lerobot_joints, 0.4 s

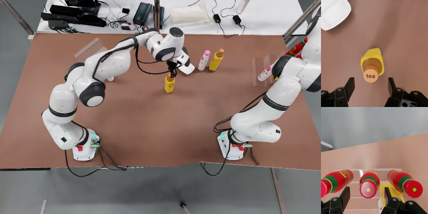R joints -21 31 -29 -67 6 101 55, 532 -1022 354, -4 -20 -98, -99 17 1, 64. L joints -53 35 -8 -70 5 104 19, 401 -82 261, 0 0 -100, -98 -21 0, 59. Camera -205 0 1213, 35 -1 -94, 0 -100 1
{"right_j1.pos": -21.2, "right_j2.pos": 31.4, "right_j3.pos": -28.6, "right_j4.pos": -67.3, "right_j5.pos": 6.1, "right_j6.pos": 101.3, "right_j7.pos": 54.6, "right_grip.pos": 75, "left_j1.pos": -52.7, "left_j2.pos": 35.0, "left_j3.pos": -7.9, "left_j4.pos": -70.2, "left_j5.pos": 5.0, "left_j6.pos": 104.4, "left_j7.pos": 18.7, "left_grip.pos": 69}

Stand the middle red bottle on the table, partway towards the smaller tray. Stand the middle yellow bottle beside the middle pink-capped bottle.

{"right_j1.pos": -19.8, "right_j2.pos": 30.5, "right_j3.pos": -28.9, "right_j4.pos": -74.6, "right_j5.pos": 5.6, "right_j6.pos": 107.7, "right_j7.pos": 55.2, "right_grip.pos": 74, "left_j1.pos": -52.6, "left_j2.pos": 37.4, "left_j3.pos": -7.5, "left_j4.pos": -73.3, "left_j5.pos": 5.1, "left_j6.pos": 109.6, "left_j7.pos": 18.8, "left_grip.pos": 69}
